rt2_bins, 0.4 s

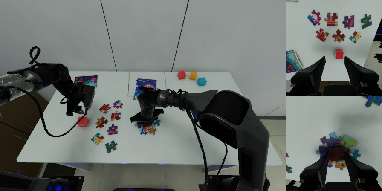R 282 -15 18, -1 0 -100, 29 -96 0, 44. L 310 288 127, -1 0 -100, -100 -2 1, 56. Camera 9 0 617, 60 1 -80, 0 -100 -1

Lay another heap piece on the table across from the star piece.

0 148 92 139 127 128 111 153 128 128 128 128 128 128 112
